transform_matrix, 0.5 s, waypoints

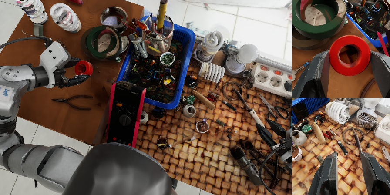R 286 -293 126, 61 63 -48, 71 -71 -2, 29. L 224 250 178, 63 -43 -65, -53 -84 5, 49. Camera 112 6 689, 20 8 -98, 38 -92 0
right matrix: 0.352 0.706 0.614 0.286 0.321 -0.707 0.630 -0.293 0.879 -0.024 -0.476 0.126; gripper: 0.029
left matrix: 0.568 -0.532 0.628 0.224 -0.312 -0.845 -0.435 0.250 0.762 0.051 -0.646 0.178; gripper: 0.049

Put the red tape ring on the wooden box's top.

right matrix: 0.353 0.705 0.615 0.286 0.321 -0.709 0.628 -0.293 0.879 -0.025 -0.477 0.126; gripper: 0.030
left matrix: 0.821 -0.192 0.537 0.149 -0.161 -0.981 -0.105 0.358 0.547 0.000 -0.837 0.155; gripper: 0.038
